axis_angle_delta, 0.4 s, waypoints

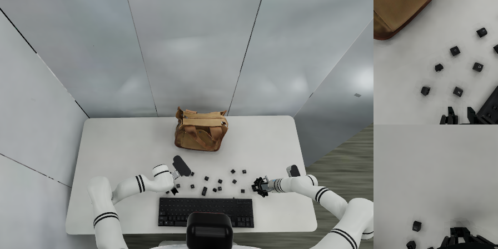R 321 -258 28, 14 32 -94, -91 -33 -25, 16. L 312 140 50, 9 -4 -100, -79 -62 -5, 28. Camera 67 53 1246, 43 2 -90, 2 -100 -1

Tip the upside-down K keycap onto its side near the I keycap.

right position: -1.9 0.7 -0.1; rotation: 0.45 0.62 -0.64 26.9; gripper: 0.1
left position: 7.7 -3.6 -1.4; rotation: -0.21 -0.09 0.97 24.8; gripper: 2.9
